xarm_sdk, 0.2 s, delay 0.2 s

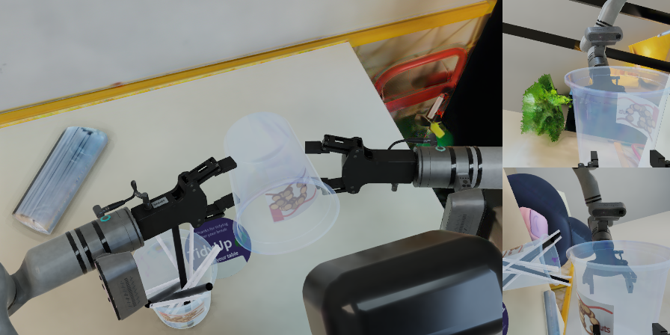R 345 -71 270, 36 93 -7, 23 -1 97, 64. L 356 56 269, 22 -97 -8, -23 3 -97, 64. Camera -37 147 954, 50 -16 -85, -31 -95 0
right.set_servo_cartesian([345.0, -71.1, 269.7, 94.3, -12.5, 157.7])
right.set_gripper_position(850)
left.set_servo_cartesian([355.7, 55.6, 268.5, -94.6, -12.4, -166.2])
left.set_gripper_position(850)

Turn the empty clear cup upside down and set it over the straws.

right.set_servo_cartesian([336.2, -48.5, 296.7, 89.5, 1.6, 168.9])
left.set_servo_cartesian([343.3, 69.2, 296.7, -90.0, 1.6, -175.4])
